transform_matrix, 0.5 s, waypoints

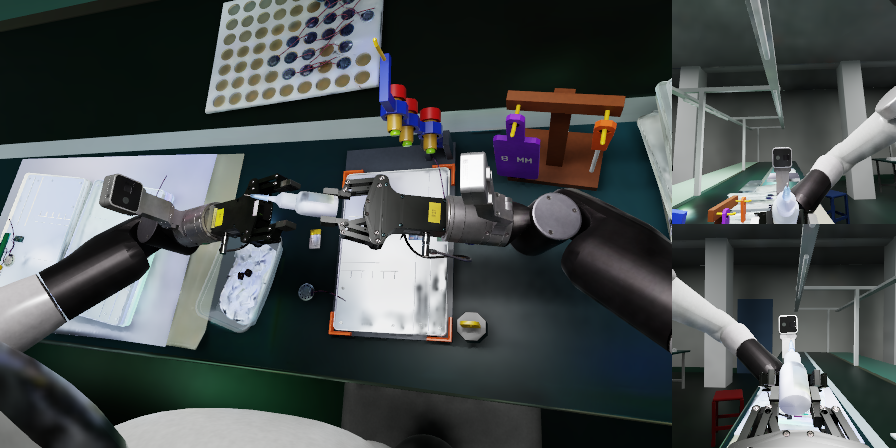R 335 15 259, -3 93 38, 100 3 0, 28. L 335 79 268, 4 -94 34, -100 -4 0, 46. Camera 145 -199 773, 29 36 -89, 11 -93 -34
right matrix: 0.009 1.000 -0.025 0.335 -0.377 0.027 0.926 0.015 0.926 0.001 0.377 0.259; gripper: 0.028
left matrix: -0.011 -0.999 0.036 0.335 0.336 -0.038 -0.941 0.079 0.942 0.001 0.336 0.268; gripper: 0.046

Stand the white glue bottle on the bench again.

right gripper: 0.000
left matrix: -0.011 -0.999 0.033 0.334 0.344 -0.035 -0.938 0.049 0.939 0.001 0.344 0.281; gripper: 0.000
